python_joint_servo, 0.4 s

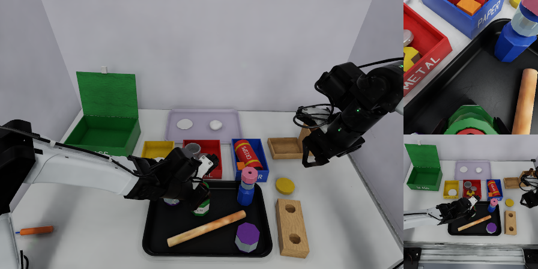R joints 27 81 86 -80 0 0, 252 -270 241, 23 12 -96, -45 89 0, 67. L joints -60 107 63 -5 -8 -9, 267 4 83, 46 -50 -74, -75 -67 -1, 43. Camera -169 5 677, 75 0 -66, 1 -100 1
right.servo_j([0.468, 1.419, 1.508, -1.396, -0.004, 0.001])
right.gripper.move(0.067)
left.servo_j([-1.045, 1.863, 1.107, -0.082, -0.138, -0.149])
left.gripper.move(0.043)

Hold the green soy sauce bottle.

left.servo_j([-1.044, 1.815, 1.126, -0.108, -0.134, -0.151])
left.gripper.move(0.000)
